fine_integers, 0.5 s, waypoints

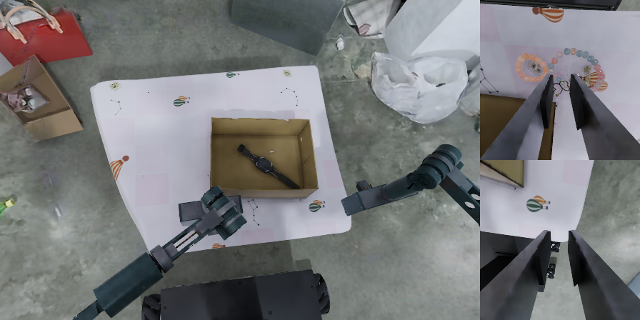R 391 -314 131, 1 0 -100, 17 -99 0, 18. L 409 95 59, 1 0 -100, -5 100 0, 18. Camera 266 119 919, 34 -14 -93, -11 -99 11
39088,-31414,13087,-31284,-2689,-186,1786,40865,9502,5868,-833,31257,-23,1780

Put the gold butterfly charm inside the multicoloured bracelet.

39250,-31253,13123,-31262,-2702,-128,1674,40008,10808,3468,-1985,31309,-15,0
